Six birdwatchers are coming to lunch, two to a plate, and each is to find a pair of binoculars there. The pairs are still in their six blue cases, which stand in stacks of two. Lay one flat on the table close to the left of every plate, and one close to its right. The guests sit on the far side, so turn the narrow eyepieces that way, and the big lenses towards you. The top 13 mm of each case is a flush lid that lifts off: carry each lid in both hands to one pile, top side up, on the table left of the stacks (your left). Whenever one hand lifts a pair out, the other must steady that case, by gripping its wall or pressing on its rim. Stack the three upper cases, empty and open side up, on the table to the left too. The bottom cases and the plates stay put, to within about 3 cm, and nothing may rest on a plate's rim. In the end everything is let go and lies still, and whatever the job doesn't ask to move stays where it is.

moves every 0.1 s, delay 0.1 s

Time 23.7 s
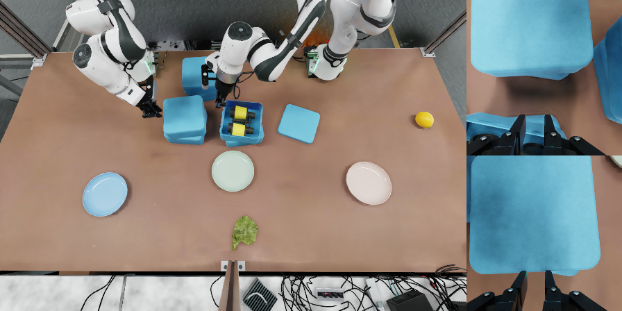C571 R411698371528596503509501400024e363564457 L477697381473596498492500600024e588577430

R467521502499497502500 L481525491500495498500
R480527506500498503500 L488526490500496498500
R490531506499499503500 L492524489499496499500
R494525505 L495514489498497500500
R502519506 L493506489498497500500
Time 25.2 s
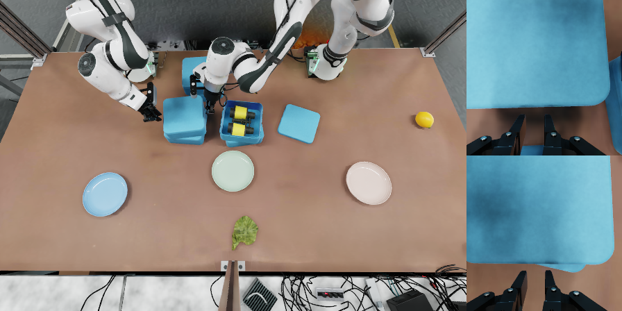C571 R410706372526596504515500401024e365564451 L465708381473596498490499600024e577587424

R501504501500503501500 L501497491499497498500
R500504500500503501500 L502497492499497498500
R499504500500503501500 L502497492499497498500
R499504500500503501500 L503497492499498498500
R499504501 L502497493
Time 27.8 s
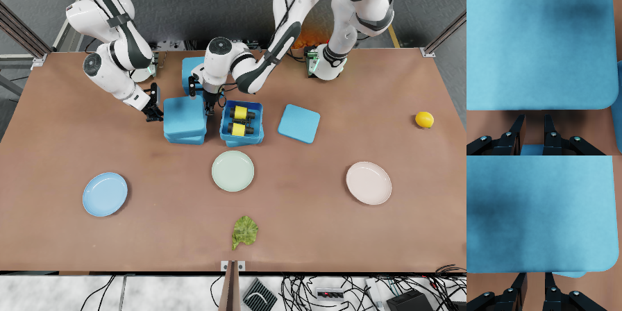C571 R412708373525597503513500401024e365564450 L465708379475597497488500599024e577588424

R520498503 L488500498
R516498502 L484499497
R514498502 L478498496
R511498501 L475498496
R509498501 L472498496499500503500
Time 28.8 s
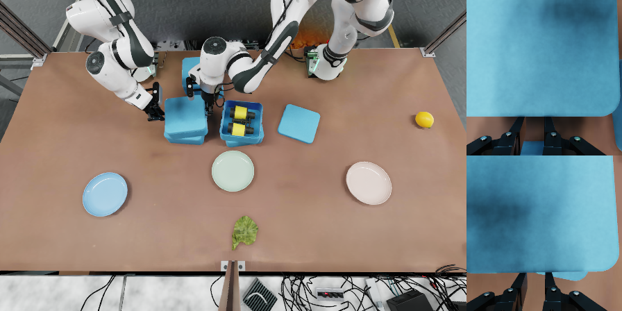C571 R413707373524597502512499401024e365564451 L465707378479598498487500599024e576589424

R536467506501504498500 L499464497499504507500
R551474508501506498500 L513468497499507508500
R562481511502507498500 L524474499500508508500
R566486512502507498500 L527479501501509509500
R569490511502507497500 L529482502501508510500
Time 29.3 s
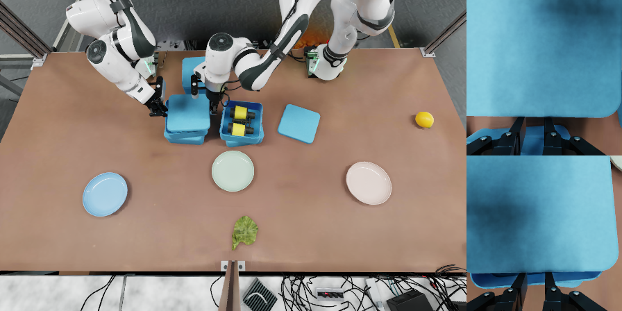C571 R421699374525597500504499400024e364564457 L473702375480598498494501600024e581584425

R570492509502507497500 L530483501501508510500
R570495508502507497500 L530483501501508510500
R572498507502508496500 L531483500500508509500
R573501506502508496500 L532483500500508509500
R573504505503508497500 L532483500500508509500
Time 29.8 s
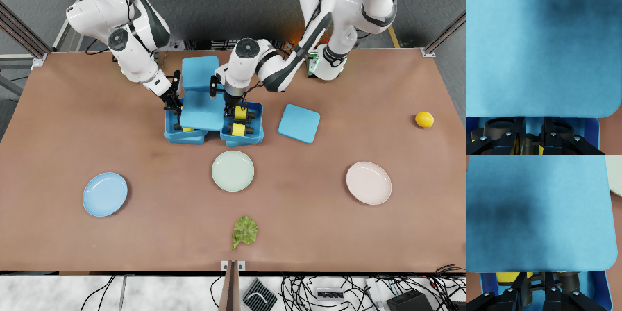C571 R438696377526597496494497400024e367564457 L489702373477597502505499600024e591578426

R574504504503508497500 L532484500500508509500
R574504503503507497500 L532484500499507509500
R573504502502507497500 L530484500499507508500
R573504502502507497500 L530484501499507508500
R574504502502507497500 L530484501499507507500
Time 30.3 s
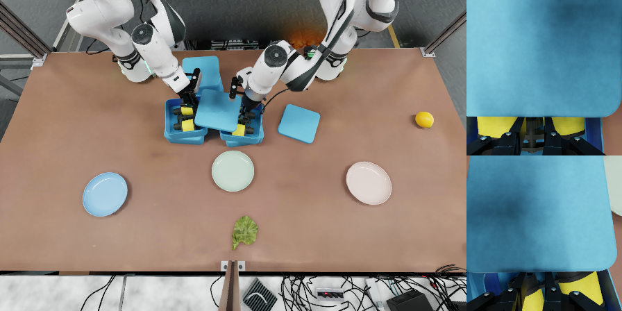C571 R455696380526596493483498401024e372565452 L506702371474596507516498599024e600573428

R574503501502507497500 L529485501499507507500
R575503501502507497500 L530485502499507507500
R576503500502508496500 L530486503499508507500
R575503500502508496500 L529486503499508506500
R576504500502508496500 L529485504499508506500
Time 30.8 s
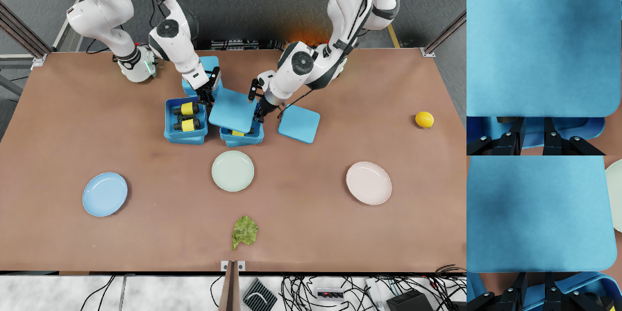C571 R473696382525596491473498404024e379567445 L522703368472595509526498597024e606569433

R576504499502508496500 L529485504500508506500
R575504498502508495500 L528486505500507506500
R576503497501508495500 L528486504500507506500
R576504496501508496500 L527486504500507506500
R574504495501508496500 L525486505501508506500
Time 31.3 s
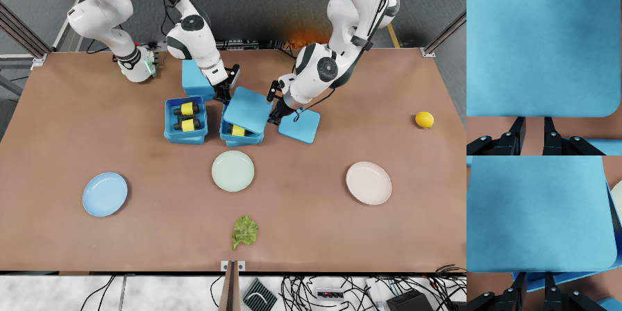C571 R491695385526596487464498407024e387570439 L539703366471595512536499593024e611567436

R574505494502508497500 L525486506501508506500
R573505493502508497500 L525486506501508506500
R571505492501508497500 L522487506501507506500
R571506492501508497500 L522487507501507506500
R571507492500508497500 L523487507501508507500
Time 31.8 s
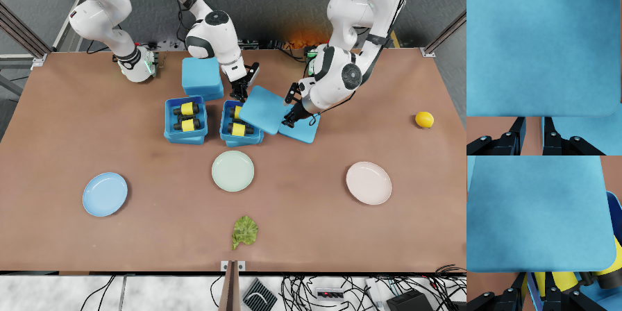C571 R509694387526595485454499411024e396575434 L555703363471594516545498589024e614566439

R569507491500508498500 L521488508501508507500
R570507490500508498500 L522488508501508506500
R571508490500509498500 L523489508501508506500
R567508489500508497500 L521489509501508506500
R568513489500508497500 L523493509502508505500
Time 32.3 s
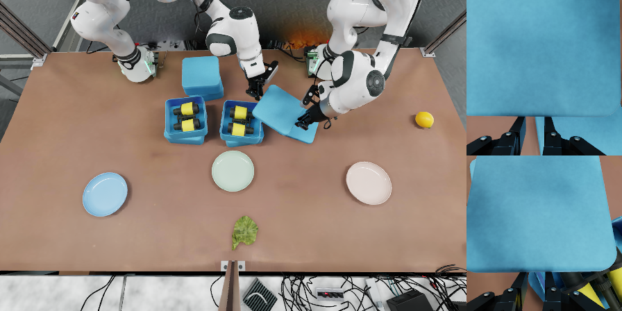C571 R527694389525595482446499416024e407583433 L569703361470593520553499585024e617566439

R568518489499508497500 L524497510502509504500
R562520488499507498500 L519499511502508504500
R560528488499507498500 L518508512502508504500
R558534488499507498500 L517518512503508504500
R551534487499506497500 L513521513503507503500
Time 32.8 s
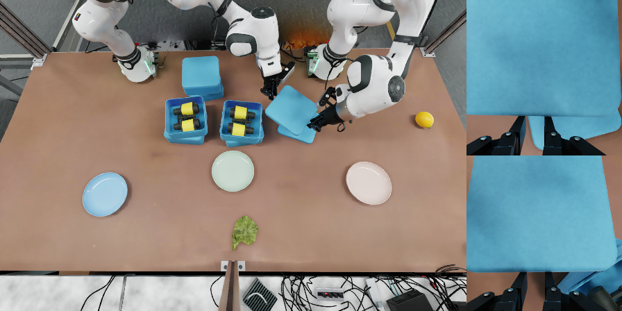C571 R543697391524595481439499421024e418593433 L583704360470593522560500580024e619566438

R548540486498505497500 L510530512503506503500
R545544484498505497500 L508536511503506503500
R542543483498504497500 L506538511503505503500
R540544483498504497500 L506540511503505503500
R539544483497504497500 L505540510503504503500
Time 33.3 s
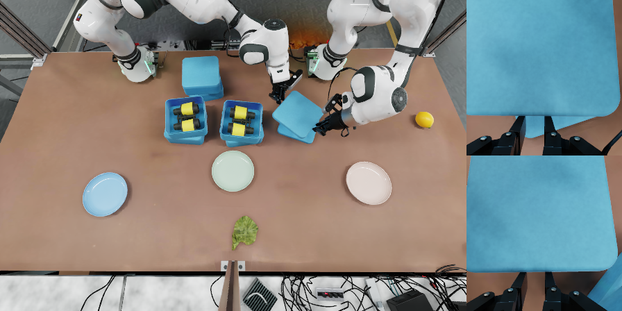C571 R553710394524595480435500424024e428606433 L592715360470592524564500577024e621568430

R534542483497504498500 L502537509503504504500
R529541483497503498500 L500535508503503504500
R523537483497503498500 L495530508503503504500
R517533482498502498500 L491526507503502504500
R513529481498502498500 L488523506502502504500
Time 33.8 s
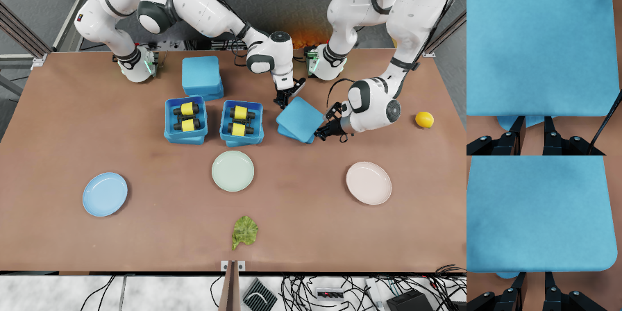C571 R560723395524595479434500425024e435620433 L599728361472592526566499575024e622573419

R511527481498502498500 L487521505502501505500
R508524484498502497500 L489517502502501505500
R505524488498502497500 L492514500502501505500
R500521493498501497500 L497508495501501505500
R494519500 L501507492501500504500e513509487
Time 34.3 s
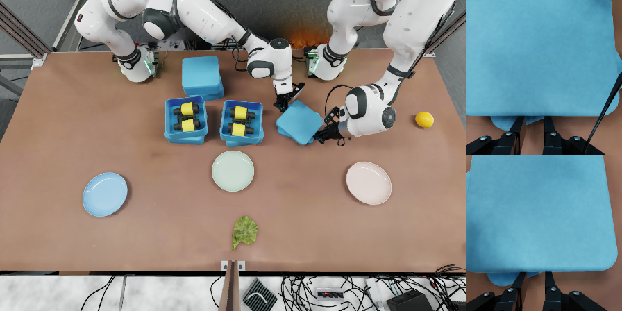C571 R562729394524595479433500426024e436625433 L600734360472592527567498574024e622576413

R488512505 L504502490501500504500e514507490
R481506509 L508498487501500504500
R478490509 L509483488501500503500
R477474507500502503500 L507469489
R479476503500502503500 L502471493
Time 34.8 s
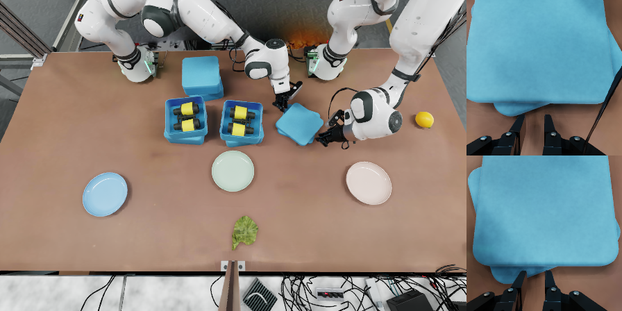C571 R562729397528593477434502425024e436622434 L603733356470591528566499575024e625577412

R480485500500502503500 L500476497
R480499499500502504500 L499484501
R481509498500502505500 L500489503
R484513498500502504500 L500492504
R486512497500502504500 L500493504
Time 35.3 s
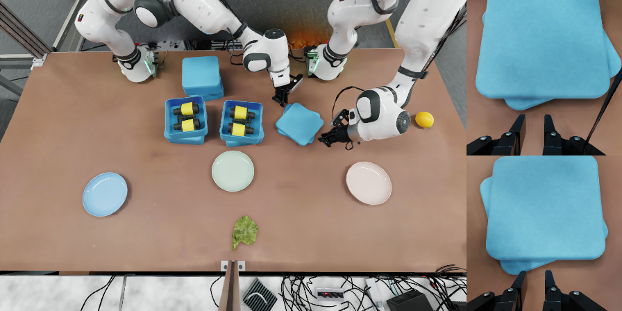C571 R560722398528593477434502425024e433615435 L603728354469591528567500574024e626576414

R489509497501502503500 L500495503
R494504498 L500496503
R498500499 L500498502
hold
R501498499
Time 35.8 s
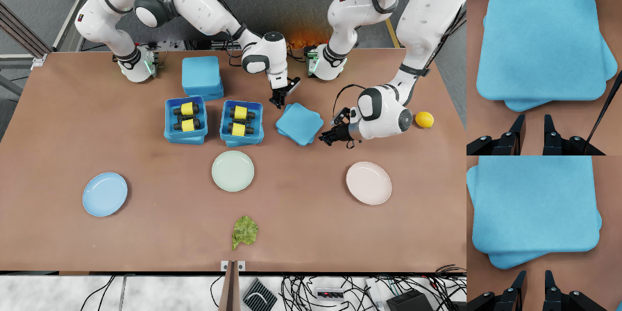C571 R556725397525594477432500426024e433615435 L603726355468591528567500574024e626575416

hold
hold
hold
R501500502
R501500502
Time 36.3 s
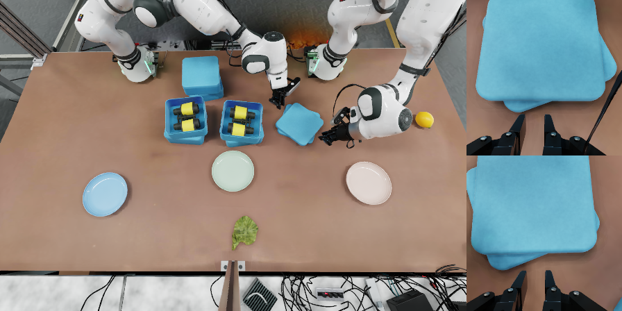C571 R556724397525594477432500427024e433615435 L603726355468591528567500574024e626574416

hold
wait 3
R496498501 L495497499500501500500
R491495502500501500500 L489492499500502500500
R481489504500503500500 L479483498499504499500
R471484505500505501500 L471474497499505499500
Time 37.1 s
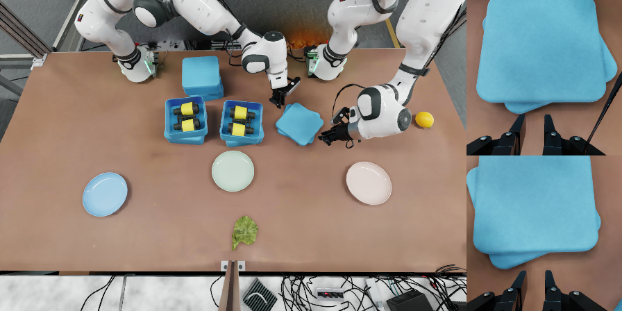C571 R556724397525594477432500427024e433613435 L602726355469591529568500574024e626574417

R464480506500506501500 L464468497499506499500
R460477506500506500500 L461466497498506499500
R457478506500507500500 L459469498498506499500
R456479506500507500500 L459473500498507498500
R456481507499507500500 L458478501499507498500
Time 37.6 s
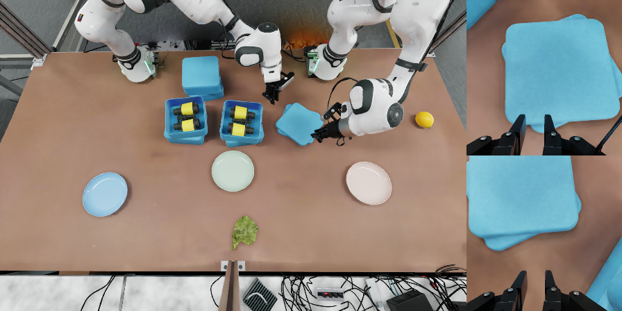C571 R546717400521595477427500431024e427602436 L589716354472592529572500569024e622572422

R457483508499507499500 L456481501499507499500
R458484509499507499500 L455483501499506499500
R458485509499507499500 L454484501499506499500
R458484509500507499500 L454485501499506499500
R459484509500508498500 L454484501499507499500
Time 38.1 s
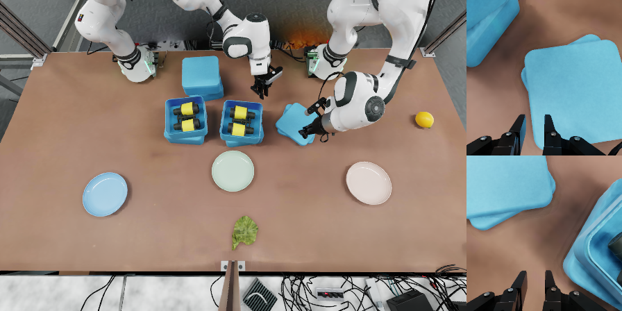C571 R532712404518596477422499437024e419591439 L573710355477593529578500563024e618570425

R460483509500508498500 L454484501499507500500
R460483509499508498500 L453485501499507500500
R461483510499507498500 L453486502499506500500
R461483511500507498500 L453488502500506499500
R462483512500507498500 L452489504500506499500
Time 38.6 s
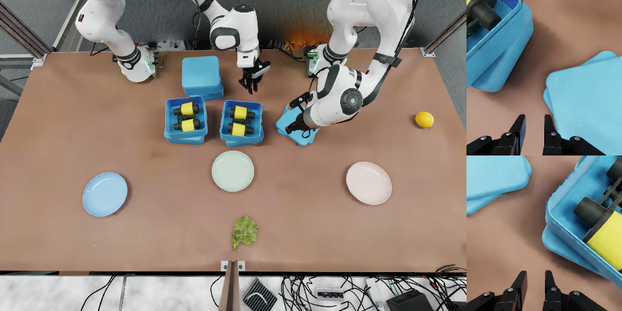C571 R518707408514596476418498443024e410581443 L556705357480594528583501556024e614570426

R463483512500507497500 L452491504500507499500
R463483512500508497500 L450493505500507500500
R464483514500508497500 L450495506500507500500
R465483515500508497500 L449496506501507500500
R465482515500507498500 L449496506501506500500
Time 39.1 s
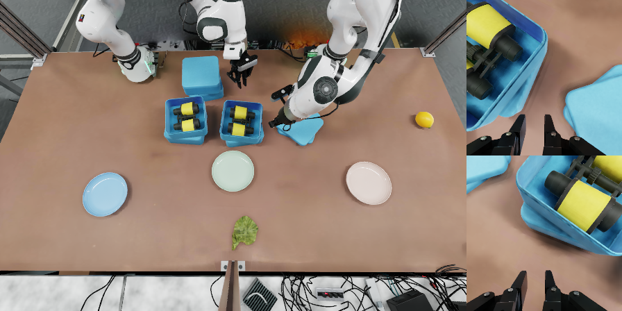C571 R505703413512596476413498450024e400574447 L540700360484595527587500550024e610571426

R465482515500507498500 L449495506501506500500
R464482515500508498500 L449496507501506500500
R464482516500508498500 L449496509501507500500
R465482518501508498500 L449497510501507500500
R466483520501508498500 L449497512501507500500
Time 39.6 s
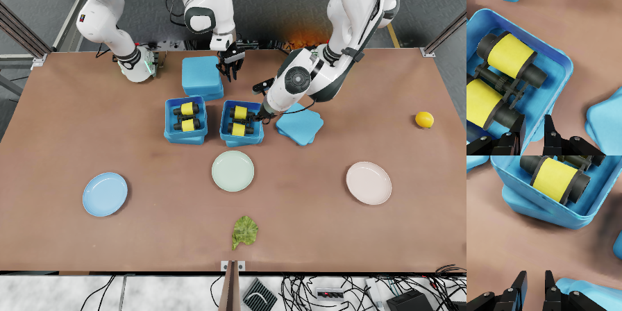C571 R493699420510596475410498457024e389569451 L524696364487596526590500543024e606573424

R467483521501508498500 L450498513501507500500
R468483524501508498500 L450498515501506500500
R469483525501508498500 L451499516501506500500
R470483526502508498500 L451499516501506500500
R471483527502508498500 L451499517501507500500
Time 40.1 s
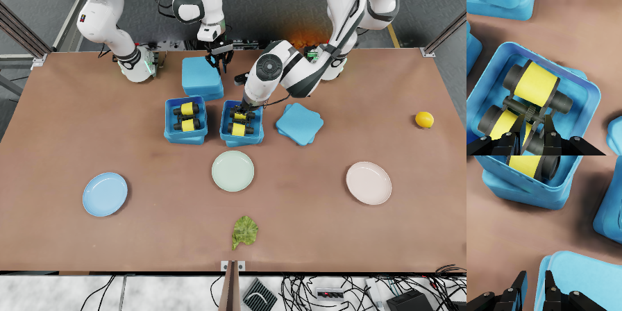C571 R481696427507597475407497464024e377565454 L508693371490596525593500536024e600575422

R472484528502508498500 L451500518501507500500
R472484531503509497500 L451500519501507500500
R474485533504509497500 L451501520501507500500
R474485534504509497500 L452502521500507499500
R476485535504509497500 L453502523500506499500
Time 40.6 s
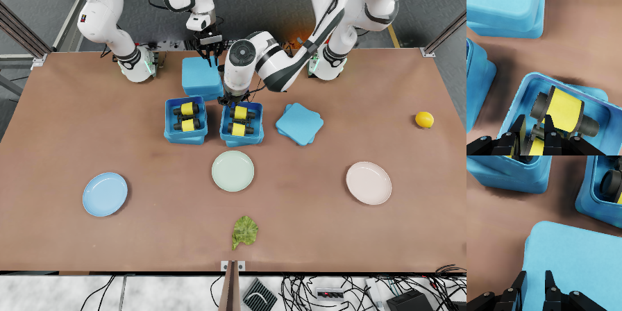C571 R470693436504596474404496471024e366564458 L493691379493597524596501528024e594579421

R477486537504509497500 L453503525501506499500
R479486538504508497500 L454503526501506500500e475522488
R480487539504508497500 L454504526501507500500
R480487539504508497500 L455504526501507500500
R481488539505509497500 L455504526501507500500
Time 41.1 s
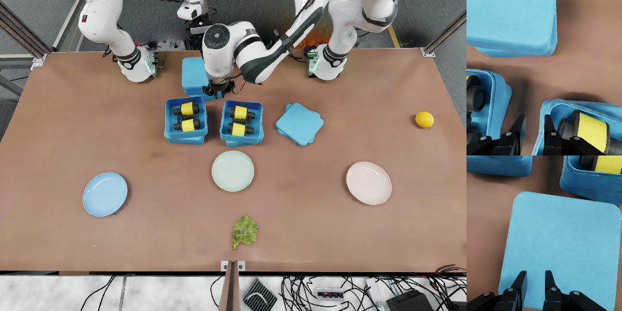C571 R462690448502597474402496478024e356564461 L479690389495598521598501520024e587583420

R482490540505509496500 L455504528501506499500
R484492538505508496500 L457504527501506499500
R489493530504506497500 L466505521502505499500
R492495527504506497500 L470506517502504500500
R495495525504506497500 L475507514502503500500
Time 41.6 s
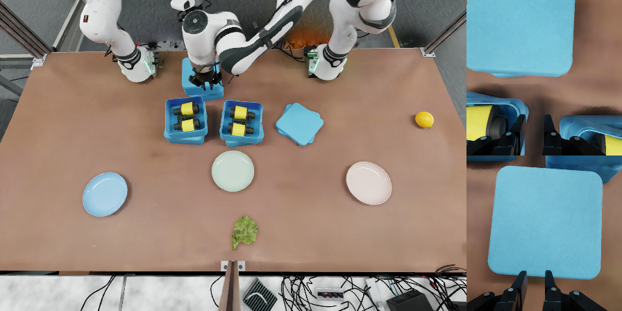C571 R455689458501597475401497485024e350565463 L466689399497598520599500513024e580587420

R496496525505505497500 L478507513501503500500
R497496524505505497500 L480506513501503499500
R497495522505504497500 L481506513501503499500
R499494517504504497500 L485506509
R500494516504503497500 L486506508
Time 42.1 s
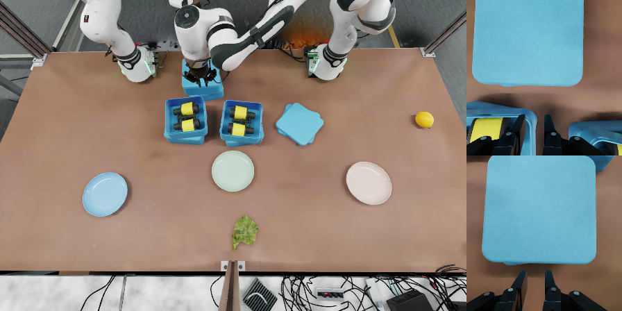C571 R452691464500597475401497489024e349565464 L461688403497598520600501510024e577590421

R500494516504503497500 L487507507
R499494517504503497500 L487507507502502499500
R499494518504504497500 L486507509
R499494518505504497500 L486507509
R501493516505503497500 L488507507
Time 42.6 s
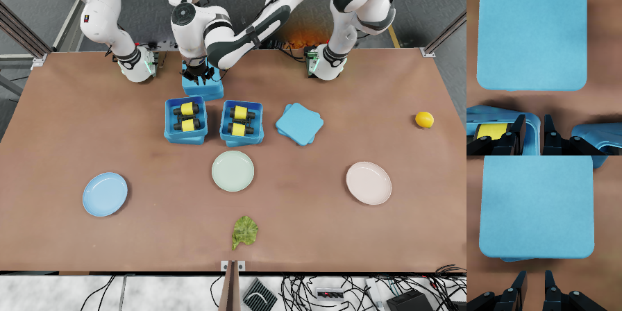C571 R451691466500597475401497490024e349565464 L459688405498598520600501509024e575591421

R501493513504503497500 L490508505
R502492512504502497500 L492508503
R502492511504502497500 L493508502
R502492511504502497500 L493507502
R502492511504502497500 L493507503
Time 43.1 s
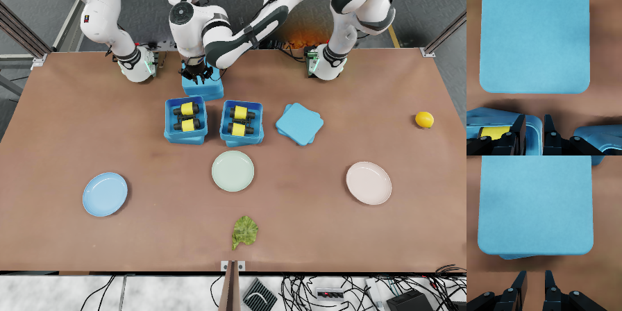C571 R451692467499597476400497491024e348565464 L458688406498598520600500508024e574592421

R502492509503502497500 L493507502
R502494506502501498500 L495506502
R501497502 L497503500
hold
R500502499 L501498498
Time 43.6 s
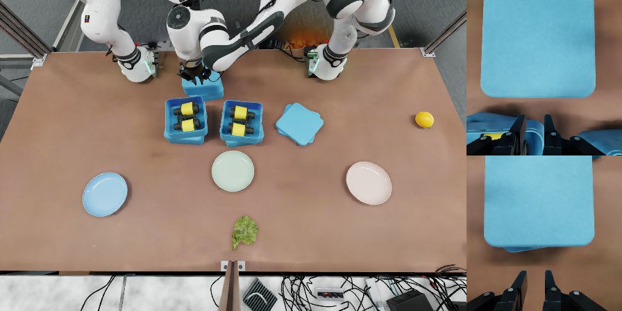C571 R452689470502598478400500492024e346565464 L456691407499598522600500508024e572595420

R500502499 L502497499
R501502500 L502498500
R501502500 L503499500
R501502501 L503499500
R501502501 L503499500
R501501501 L503499500
R501501500 L503499500
R501501500 L503499500
R501507500 L503504501
R502513501 L502510501
R502524501 L502522502
